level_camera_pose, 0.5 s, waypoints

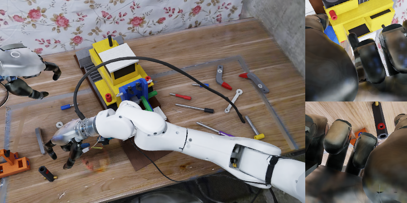R -281 761 295, -44 71 -55, 77 -1 -64, 38, tips 50 -130 244, 51 -179 244, 48 -134 149, 70 -130 139, 78 -143 115. L -287 568 440, 20 96 21, 39 -27 88, 38, tips -28 133 240, -28 180 240, -7 147 143, 14 148 139, 24 161 123. Camera 893, 0 83 56, 100 0 0
R430690324456571445577499436038t500500500i500500500m500500500r500500500l500500500 L428642360520596521539473588038t500500500i500500500m500500500r500500500l500500500

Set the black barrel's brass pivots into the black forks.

R427692323456571446577500437041t500499500 L429639361522595521538472588041
